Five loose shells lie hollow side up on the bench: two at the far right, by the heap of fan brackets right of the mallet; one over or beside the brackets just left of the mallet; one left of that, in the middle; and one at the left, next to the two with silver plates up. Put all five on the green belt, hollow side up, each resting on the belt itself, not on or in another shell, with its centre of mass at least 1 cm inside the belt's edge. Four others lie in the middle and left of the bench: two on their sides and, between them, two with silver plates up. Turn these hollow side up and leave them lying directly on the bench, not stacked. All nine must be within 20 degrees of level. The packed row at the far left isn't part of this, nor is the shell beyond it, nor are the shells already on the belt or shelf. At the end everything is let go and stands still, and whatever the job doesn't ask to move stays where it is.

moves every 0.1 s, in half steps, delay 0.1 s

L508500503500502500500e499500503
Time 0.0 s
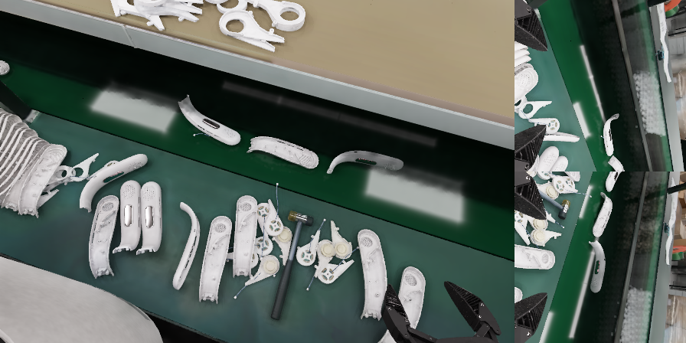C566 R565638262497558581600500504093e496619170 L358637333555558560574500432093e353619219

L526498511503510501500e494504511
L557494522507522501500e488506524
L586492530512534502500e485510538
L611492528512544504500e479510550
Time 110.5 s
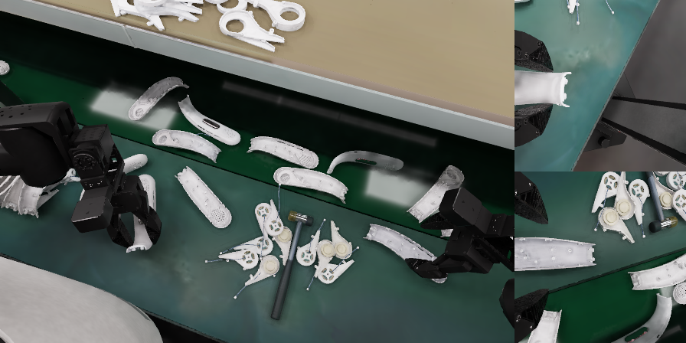C566 R584673282471594519556500583084e562584199 L438671278513585448402503480042e346606294

L653398377443494439490e548576444
L671348385429482427490e555586417
L667298422419470418490e560588393
L642268483413458414490e564578375
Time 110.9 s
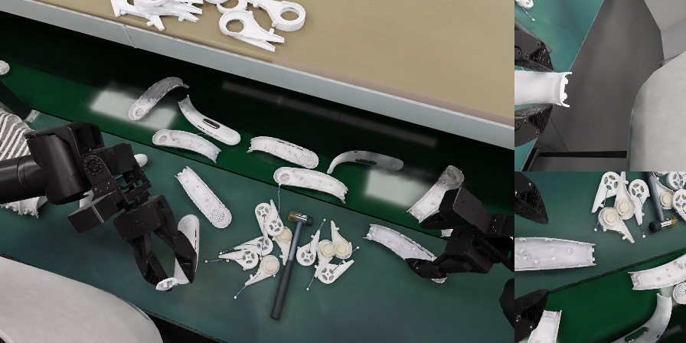C566 R584673282471594519556500583084e562584199 L468645255547542422413534465042e355619282

L598272555412446417490e560564366
L547306617419440427490e555544365
L503360646428440441490e547526377
L476414637443448456490e536514403
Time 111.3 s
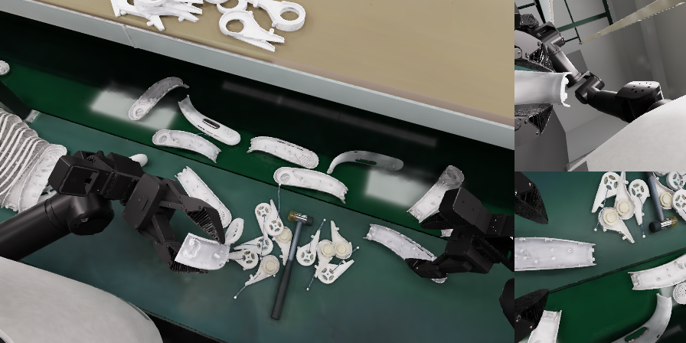C566 R584673282471594519556500583084e562584199 L485601268575463445458538418042e366630259

L474464590464468476490e520504438
L487492538485486491490e508500473
L496500510
hold
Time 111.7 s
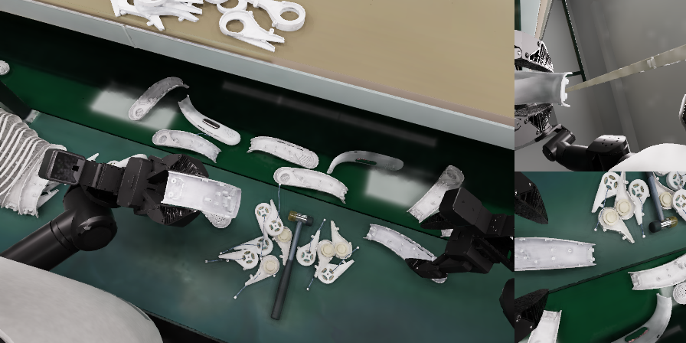C566 R584673282471594519556500583084e562584199 L481593283575442470480523405042e370632247

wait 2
R468498511503496507500e497508499
R381488537512488530500e488528496
R273458564528476558500e472556490
R201410567541466579500e458576481
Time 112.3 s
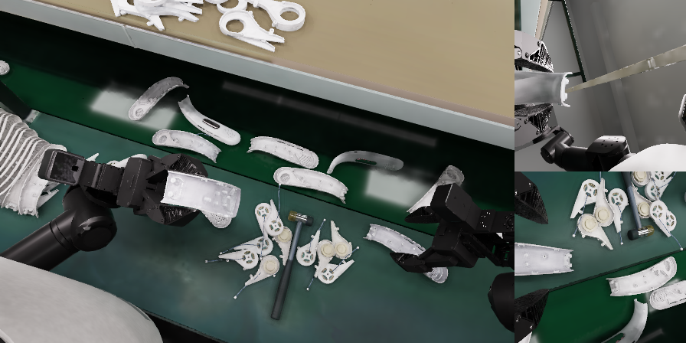C566 R568670287457587523551502586084e560587198 L481593283575442470480523405042e370632247

R188348545549462588500e444584473
R319394517530478553500e462552481
R349368494533480549500e456548477
R333306473546474566500e442558468
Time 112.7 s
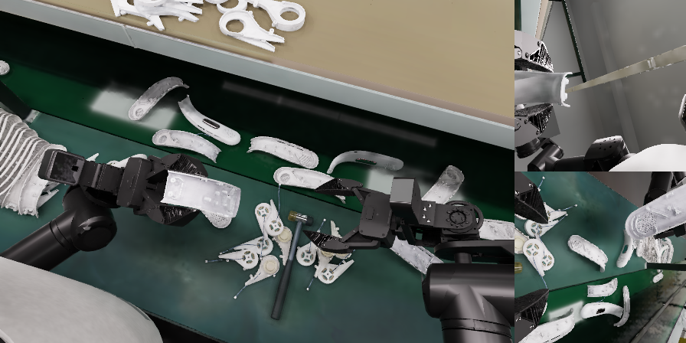C566 R519646294417548529532498595084e551601194 L481593283575442470480523405042e370632247

R341284448554470569500e429562464
R406328443544480549500e440544470
R450394458527490530500e461526479
R481458480512496513500e483510490
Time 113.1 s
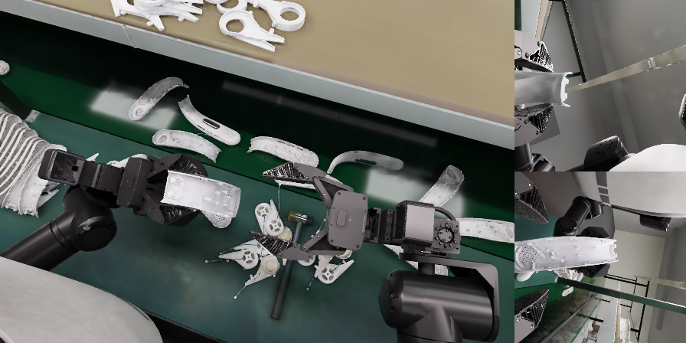C566 R494610285402503522520479596084e541610189 L481593283575442470480523405042e370632247

R496492495
hold
hold
hold
R494498500502500499486
